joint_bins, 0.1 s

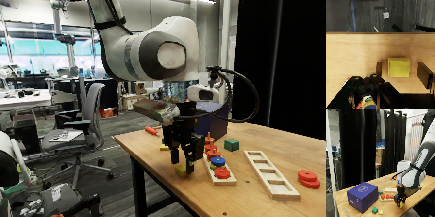R joints -3 1 5 -157 -1 159 9, 401 11 25, 0 0 -100, 13 99 0, 53. Camera 73 -311 269, 63 75 -20, 76 -65 -3

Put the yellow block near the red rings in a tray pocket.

128 128 128 128 129 129 128 153
